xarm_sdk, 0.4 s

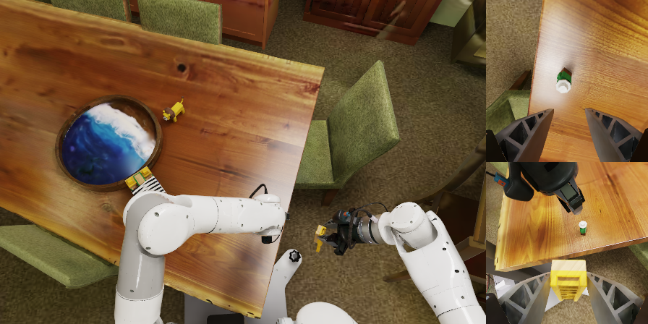R 276 -280 244, 16 56 -81, 86 -48 -16, 31. L 364 -121 133, 24 -7 -97, 6 100 -6, 33. Camera 55 -39 1285, 41 -1 -91, -4 -100 -1
right.set_servo_cartesian([276.4, -279.6, 243.5, -169.0, -34.2, 54.5])
right.set_gripper_position(326)
left.set_servo_cartesian([363.9, -121.0, 133.1, -176.7, 14.0, 177.5])
left.set_gripper_position(345)

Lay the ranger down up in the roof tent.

right.set_servo_cartesian([275.5, -279.9, 242.7, -169.0, -34.0, 54.4])
right.set_gripper_position(192)
left.set_servo_cartesian([365.0, -129.8, 125.7, -180.1, 15.4, 174.2])
left.set_gripper_position(338)
